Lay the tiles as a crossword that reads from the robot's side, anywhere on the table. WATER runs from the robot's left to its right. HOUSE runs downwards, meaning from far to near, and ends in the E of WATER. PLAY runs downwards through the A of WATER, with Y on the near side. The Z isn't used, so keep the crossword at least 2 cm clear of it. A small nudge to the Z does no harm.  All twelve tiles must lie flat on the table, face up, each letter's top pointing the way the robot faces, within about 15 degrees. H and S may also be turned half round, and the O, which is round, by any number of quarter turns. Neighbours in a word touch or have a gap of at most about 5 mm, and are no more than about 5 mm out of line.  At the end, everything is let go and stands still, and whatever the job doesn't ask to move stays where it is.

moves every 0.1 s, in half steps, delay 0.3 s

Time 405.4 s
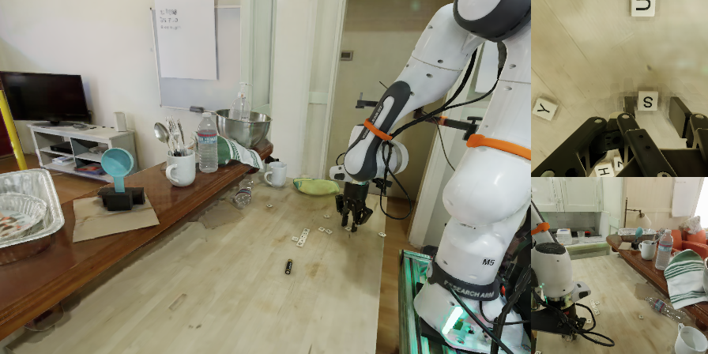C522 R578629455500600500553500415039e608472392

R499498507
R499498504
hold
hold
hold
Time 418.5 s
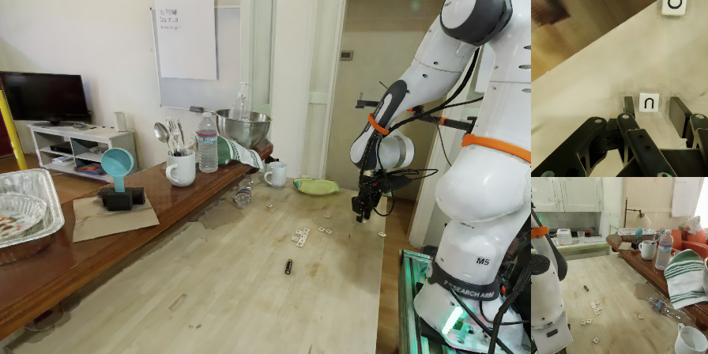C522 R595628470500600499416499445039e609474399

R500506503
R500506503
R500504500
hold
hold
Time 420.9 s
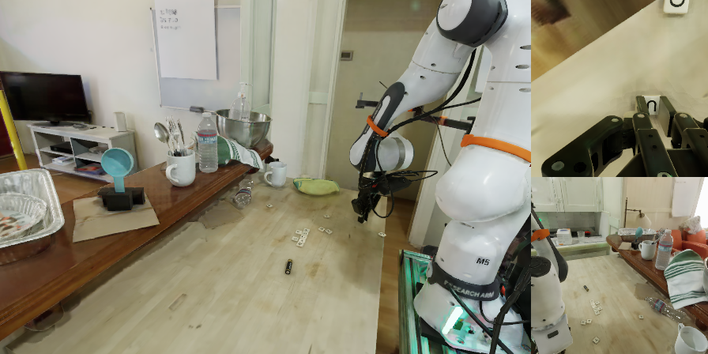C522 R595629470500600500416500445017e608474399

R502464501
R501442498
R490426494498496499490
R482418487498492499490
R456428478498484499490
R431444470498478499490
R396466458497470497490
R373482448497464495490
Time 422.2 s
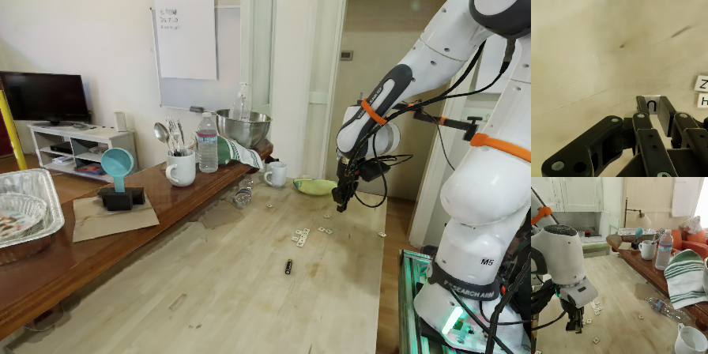C522 R569616464498600501430500429017e610471388

R356548465494462495490
R381558476494470495490
R400564485495474496490
R432554497497482497490
R455544503500488497490
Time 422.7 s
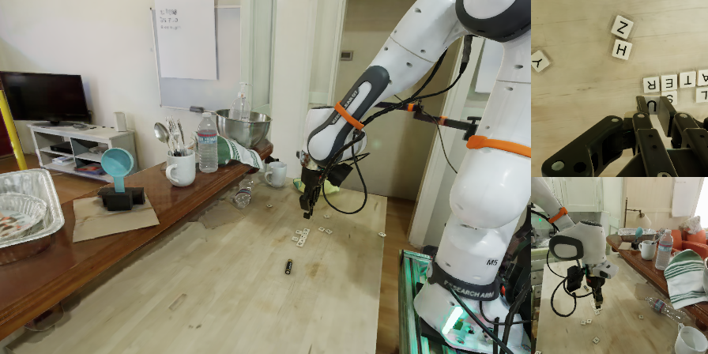C522 R539618454498600501451500413017e600473391

R477526509500492497490
R488514511
R495504512
R498502509
R499502507
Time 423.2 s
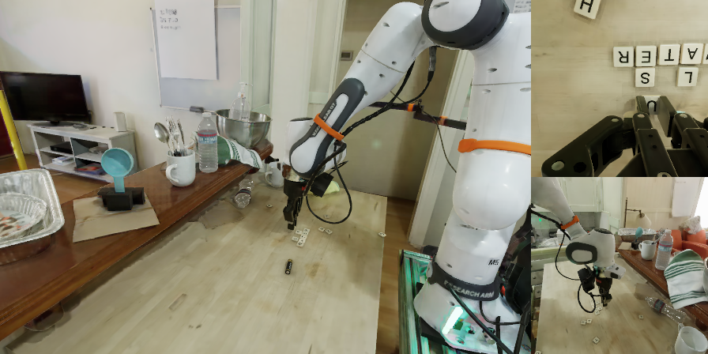C522 R529626451500600499458499409017e590477398

R501502508
R501502508
R500502506
R502502504
R503502503
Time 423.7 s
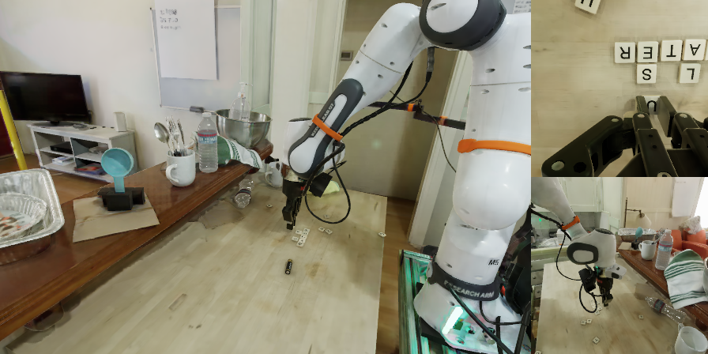C522 R528626451500600499459499409017e590477399

R503502503
hold
hold
hold
hold
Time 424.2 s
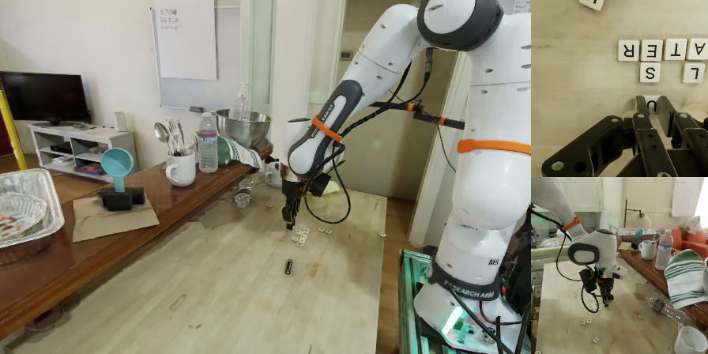C522 R528626452500600500460500408017e589478399

hold
R501504498
R503510497
R503514497
R501516498
R503514500
R503510500
R504508501
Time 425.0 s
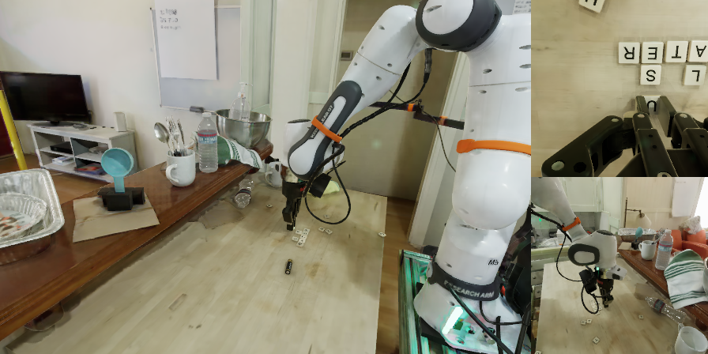C522 R528627452501600499460500408017e589478400

R504506501
R504504501
R503502500
hold
hold
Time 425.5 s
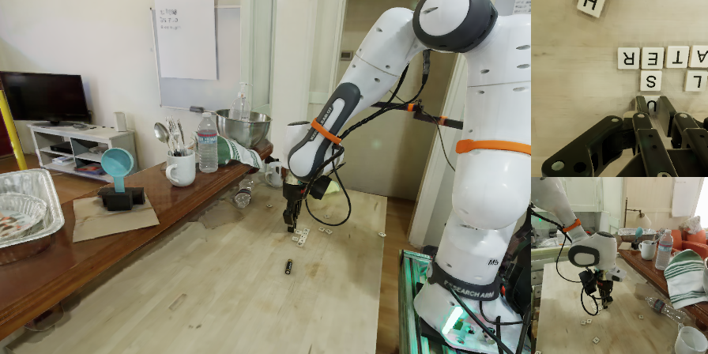C522 R529629452502600498460499408017e588478400

hold
R504502498
R504502498
R504500498
hold
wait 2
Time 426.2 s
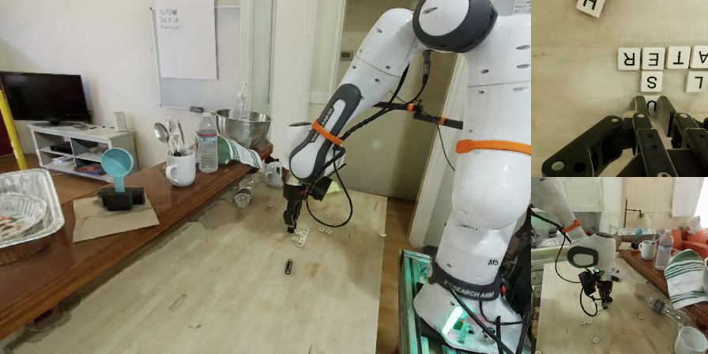C522 R529629451501600499460500408017e588478400

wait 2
R502496501500500500522
R502496501500500500522
R502494501500500500522
R502494501500500500513
R501490498
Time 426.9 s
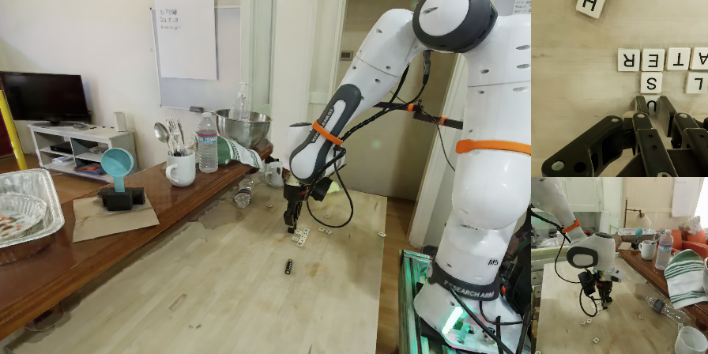C522 R529629451501600499460500408021e588478400

R501488498
R503484497
R504482495
R511468494
R518454492497504497500
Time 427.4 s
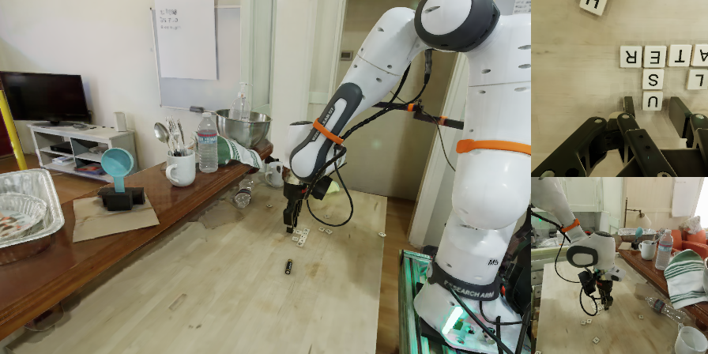C522 R529628452500600500460500408039e589478400

R542442491497508497500
R562436490497514497500
R598448487496522499500
R623460482496528499500
R653476479496536499500
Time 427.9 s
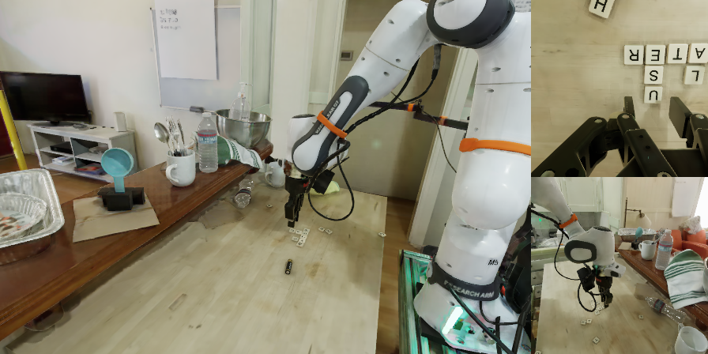C522 R531622453499600501459501409039e594476396

R668486476494540500500
R677490476494542500500
R678492477497544500500
R677498478499542502500
R674504481502542501500
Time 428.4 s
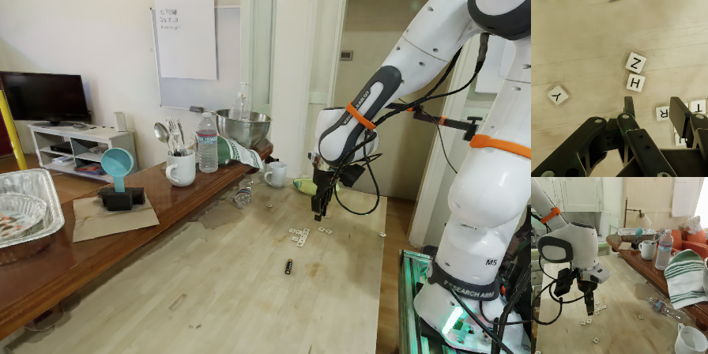C522 R555617453500600500444500417039e607471386

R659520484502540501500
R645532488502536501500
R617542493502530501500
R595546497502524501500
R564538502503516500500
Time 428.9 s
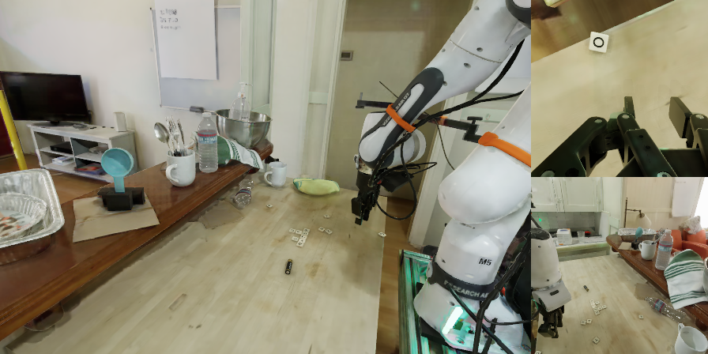C522 R588619450500600498425499434039e619470376

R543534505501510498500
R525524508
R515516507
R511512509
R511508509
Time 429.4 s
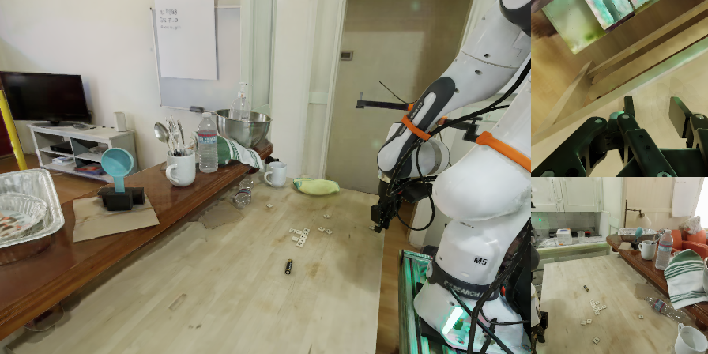C522 R603625448499600500417499444039e620470377

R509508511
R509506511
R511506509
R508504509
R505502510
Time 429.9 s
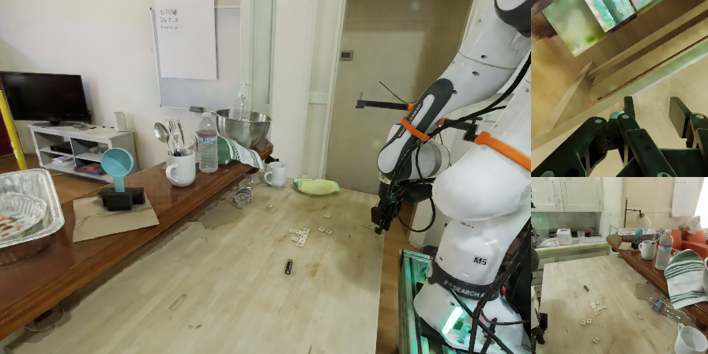C522 R603626448499600500417499445039e619470379

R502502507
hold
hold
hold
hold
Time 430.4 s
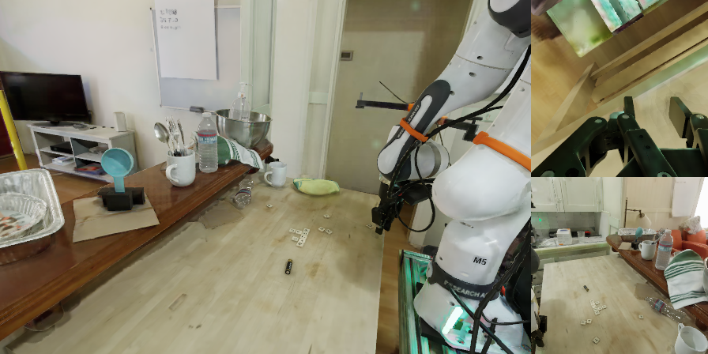C522 R604627450500600500416500445039e619470381

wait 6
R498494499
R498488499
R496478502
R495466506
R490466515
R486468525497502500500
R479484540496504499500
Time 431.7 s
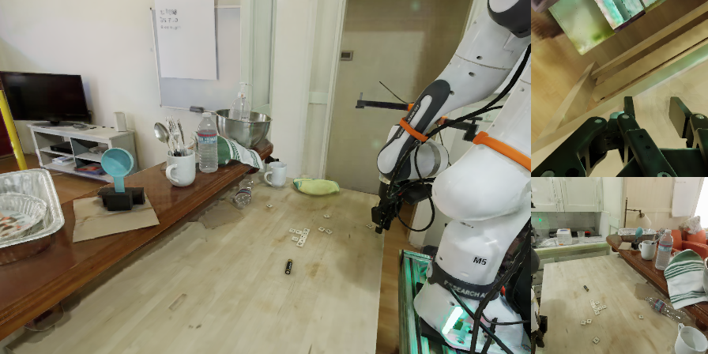C522 R604626451500600500417500445039e619470381

R471498549494506498500
R468516546493508499500
R469532542490508499500
R477536530491508498500
R483532523493506499500
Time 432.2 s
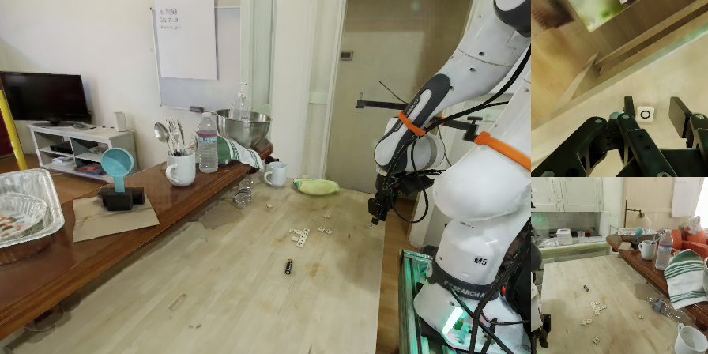C522 R602621457499600503417501445039e619471380

R487524515496506499500
R489516509497504500500
R489508504
R487506502
R489504501
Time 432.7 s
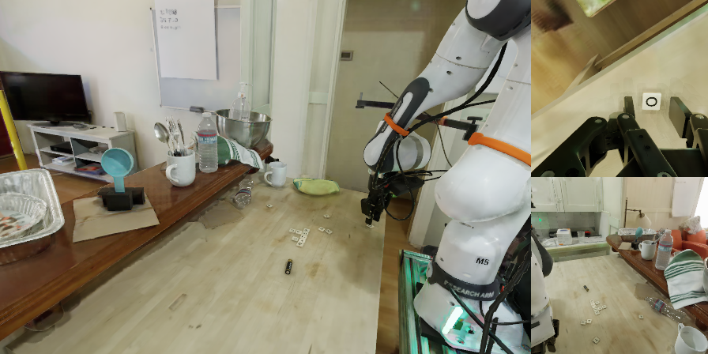C522 R600625462501600500416501446039e615471389

R489504501
R490504502
R493504502
R497502500
hold
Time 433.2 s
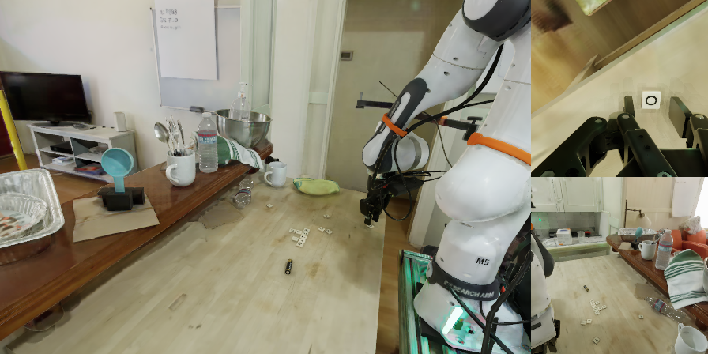C522 R599626462500600500415500447039e614472391

hold
hold
hold
R500506500
R502512501
